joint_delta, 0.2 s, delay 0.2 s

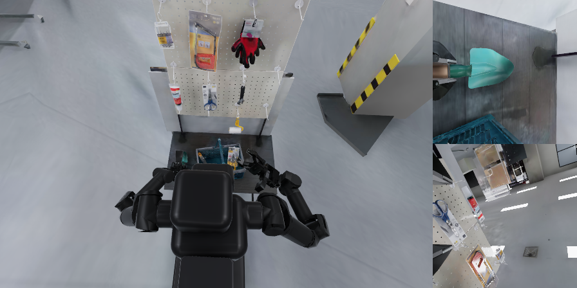R joints 20 -48 2 -110 25 -54 -11, 337 -156 443, 44 81 39, 14 -49 86, 79. L joints -8 35 -38 -95 65 36 39, 437 199 54, 57 -3 -82, -3 -100 2, 19. Camera -191 -6 1475, 50 -1 -87, 1 -100 2

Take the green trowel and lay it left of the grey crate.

R500500500500500500500501 L492481483542472482485481
